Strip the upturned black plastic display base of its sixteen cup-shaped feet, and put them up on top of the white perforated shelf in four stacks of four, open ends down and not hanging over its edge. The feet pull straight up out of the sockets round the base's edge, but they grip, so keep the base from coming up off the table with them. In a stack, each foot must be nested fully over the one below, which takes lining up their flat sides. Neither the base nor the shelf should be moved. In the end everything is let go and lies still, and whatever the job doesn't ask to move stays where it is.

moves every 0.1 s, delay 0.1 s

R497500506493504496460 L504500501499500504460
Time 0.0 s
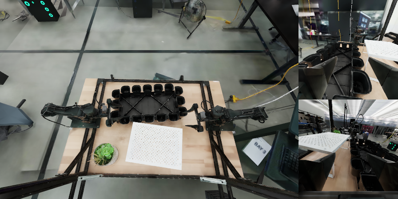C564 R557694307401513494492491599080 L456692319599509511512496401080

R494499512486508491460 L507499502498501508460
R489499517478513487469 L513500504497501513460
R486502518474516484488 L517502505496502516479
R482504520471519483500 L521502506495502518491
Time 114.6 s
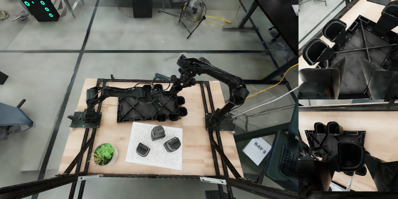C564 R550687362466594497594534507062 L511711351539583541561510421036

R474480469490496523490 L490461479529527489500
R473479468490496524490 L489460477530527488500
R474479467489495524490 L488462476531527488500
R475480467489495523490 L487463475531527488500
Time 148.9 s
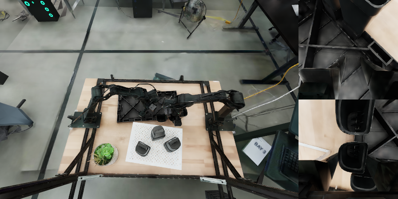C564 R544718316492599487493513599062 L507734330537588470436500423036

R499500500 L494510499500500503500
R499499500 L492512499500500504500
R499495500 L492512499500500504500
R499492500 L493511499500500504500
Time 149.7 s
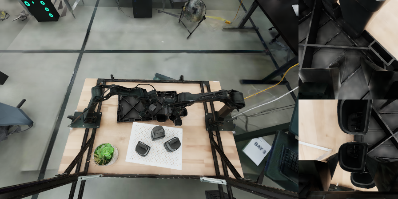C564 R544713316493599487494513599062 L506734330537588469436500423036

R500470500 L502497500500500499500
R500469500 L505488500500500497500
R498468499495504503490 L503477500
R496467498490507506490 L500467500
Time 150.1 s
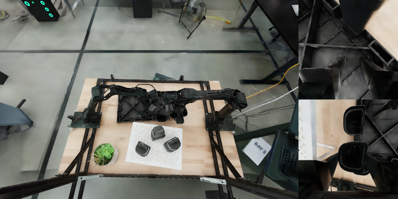C564 R544702316492599486494514599062 L506733330536588470436500423036

R491467498485511510490 L499460497505503494500
R487468497483512512490 L497459495511506489500
R482469496480514514490 L495458491516508483500
R479469497478515515490 L494456489519509479500
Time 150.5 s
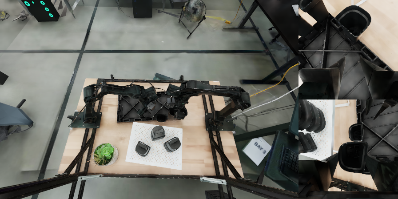C564 R540690315475592469506533594062 L506718329544586476433514427036

R477470497477514516490 L492456487522510476500
R476471497476514516490 L491454486524511475500
R476471498475514516490 L489455485525511474500
R476470499475513515490 L489455484525511472500
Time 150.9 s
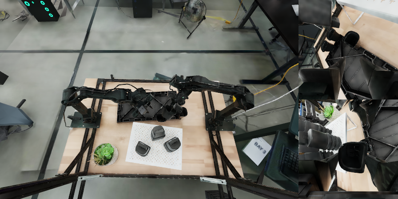C564 R530679315447570452513563577062 L502700323570571491436556448036

R476471500475511514490 L488456483525511471500
R477472501475509513490 L487456483526511472500
R478474501476507512490 L487459483525510473500
R480475503478507511490 L487461484525509473500
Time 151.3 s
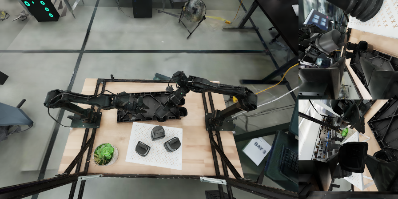C564 R520669315427539444509587549062 L497682317592540496460590482036

R483478503480505509490 L488465485523508475500
R485480504481504508490 L488468486522507477500
R488483503485503507490 L490474488518505481500
R491486502488502506490 L492479490514504484500
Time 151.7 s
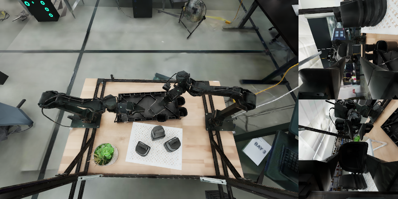C564 R513661317419513443499597523062 L493669311599507492494599514036

R495492501494501503490 L496490495508502491500
R498496500 L499497498503501497500
L500500499
R500498500
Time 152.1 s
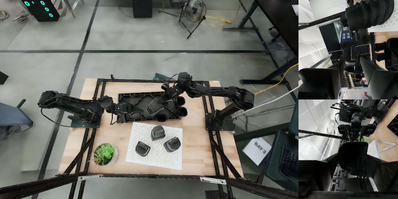C564 R511659317418505443496599515062 L491665309599497489506597523036

R500498501
hold
hold
hold
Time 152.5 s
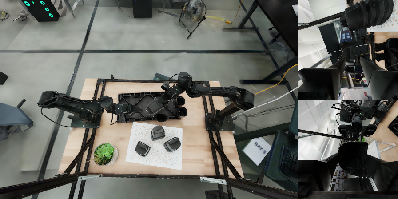C564 R511659317418505443495599516062 L491665309599497489506597523036

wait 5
L506500500499500501500
L512499499
L519498498499501501500
L524498497498501502500
L519498498
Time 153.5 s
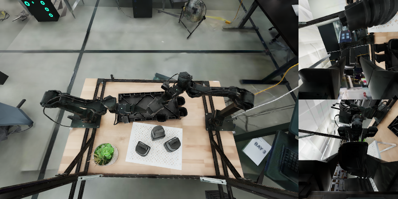C564 R511658317418505443495599516062 L497665308599498489504598522036

L513499498
L506501499500501501464
L503499499500501500464
L501500500500500500476
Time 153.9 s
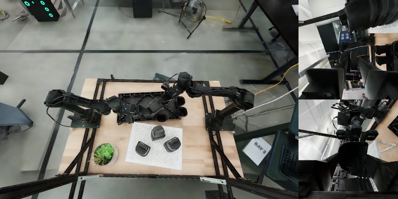C564 R511658317418505443495599516062 L501665308599500488503598520018

L500500500500500500490
R500500500500500501519 L500500500500500500490
R500499499500500501519 L501500499500500500490
R502499501500500500515 L500500500
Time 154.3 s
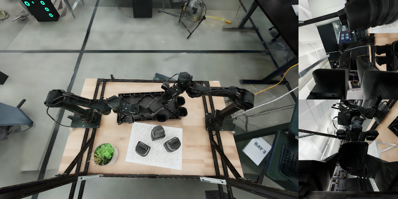C564 R511658317418504443494599516071 L501665308599500488503598520011

R505500505 L498500499
R510499508 L496501497
R514499511 L495501496
R519508510501504493500 L493502493491498505490
